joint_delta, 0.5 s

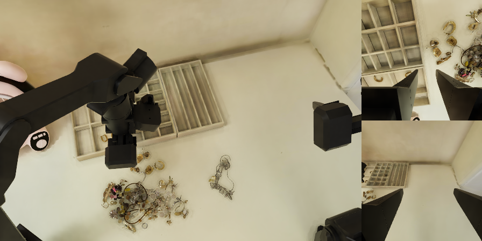R joints -49 40 66 -66 2 2, 191 -268 289, 76 15 -64, 20 -98 0, 86. L joints 13 103 74 -62 0 52, 257 121 63, -1 2 -100, -100 -2 1, 29. Camera -60 16 721, 48 -4 -88, -8 -100 0

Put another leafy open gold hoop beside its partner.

L355554531522500477505
